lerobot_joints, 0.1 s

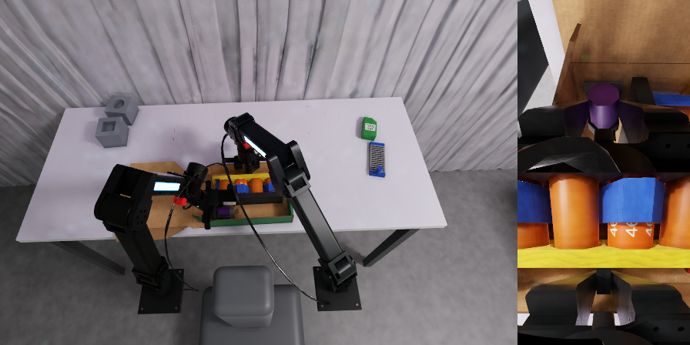R joints 31 152 128 -72 -3 30, 398 5 41, -11 -1 -99, -3 100 -1, 14. L joints -18 104 41 -19 23 68, 249 100 34, 2 -43 -90, 100 5 0, 34. Camera -159 -43 1004, 50 1 -87, -1 -100 -2
{"right_j1.pos": 30.6, "right_j2.pos": 152.3, "right_j3.pos": 127.7, "right_j4.pos": -72.1, "right_j5.pos": -3.3, "right_j6.pos": 29.6, "right_grip.pos": 17, "left_j1.pos": -18.0, "left_j2.pos": 104.4, "left_j3.pos": 41.0, "left_j4.pos": -18.6, "left_j5.pos": 22.9, "left_j6.pos": 68.1, "left_grip.pos": 40}

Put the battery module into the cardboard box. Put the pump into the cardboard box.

{"right_j1.pos": 30.2, "right_j2.pos": 151.0, "right_j3.pos": 127.7, "right_j4.pos": -73.4, "right_j5.pos": -3.5, "right_j6.pos": 29.0, "right_grip.pos": 0, "left_j1.pos": -18.3, "left_j2.pos": 104.7, "left_j3.pos": 40.8, "left_j4.pos": -19.1, "left_j5.pos": 22.3, "left_j6.pos": 67.8, "left_grip.pos": 0}
